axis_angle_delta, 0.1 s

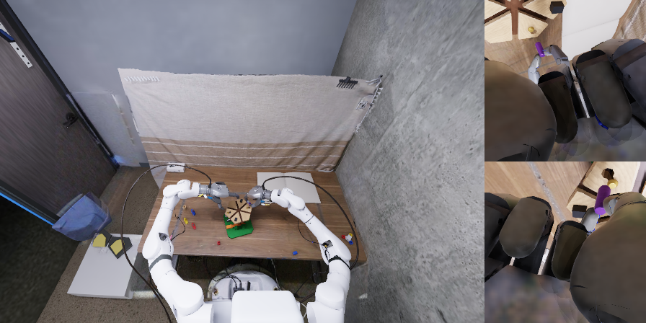R 582 3 229, -12 30 -95, -87 -49 -5, 9, tips -10 -158 230, -7 -170 230, 4 -138 136, 28 -137 128, 36 -151 114. L 555 129 298, 2 -25 -97, 56 -80 22, 92, tips -68 119 222, -69 224 220, -24 140 124, -1 144 121, 16 150 113. Camera -42 73 1317, 67 -2 -74, -2 -100 1

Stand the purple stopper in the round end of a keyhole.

right position: 0.1 0.4 -0.4; rotation: 0.91 -0.40 -0.14 0.1; gripper: 0.0; thumb: 0.0 0.0 0.0; index: 0.0 0.0 0.0; middle: 0.0 0.0 0.0; ring: 0.0 0.0 0.0; little: 0.0 0.0 0.0
left position: 0.0 0.0 0.0; rotation: 0.88 -0.26 0.39 0.1; gripper: 9.4; index: 0.0 0.0 0.0
